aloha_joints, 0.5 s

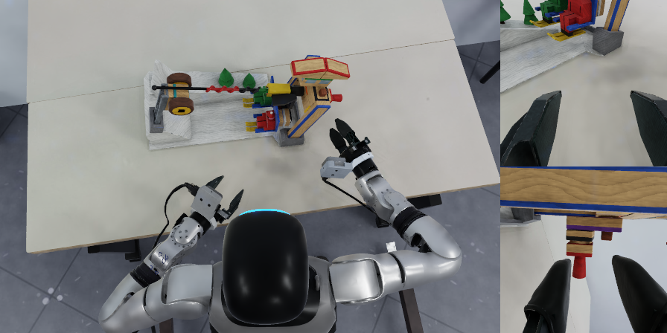R joints -21 -71 39 -9 -10 -2 -26, 342 -173 117, 89 45 -3, 14 -22 97, 31. L joints 12 56 -15 -45 -39 14 4, 225 71 78, 75 -60 -27, -62 -79 2, 52. Camera -32 36 1013, 31 -1 -95, -4 -100 0
[0.203, 0.980, -0.263, -0.784, -0.678, 0.249, 0.071, 0.64, -0.364, -1.239, 0.684, -0.165, -0.178, -0.038, -0.448, 0.38]

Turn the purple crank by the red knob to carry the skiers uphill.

[0.203, 0.979, -0.269, -0.782, -0.683, 0.242, 0.076, 0.64, -0.552, -1.089, 0.716, 0.332, -0.127, -0.341, -0.335, 0.40]
